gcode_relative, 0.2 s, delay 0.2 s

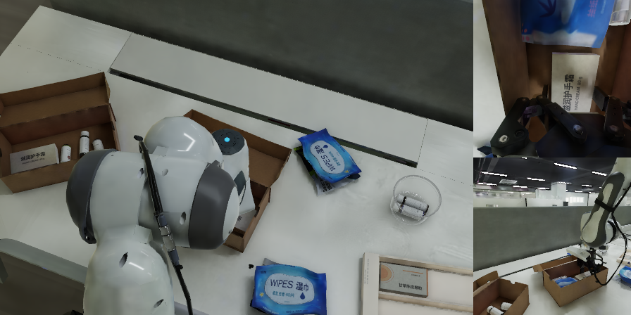R 504 46 23, 0 0 -100, 99 -11 0, 69. Camera -11 -160 1253, 47 17 -86, 34 -94 0

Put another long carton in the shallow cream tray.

G91 G1 X-0.2 Y-0.5 Z0.2 A0.0 B0.0 C0.0 S69.7
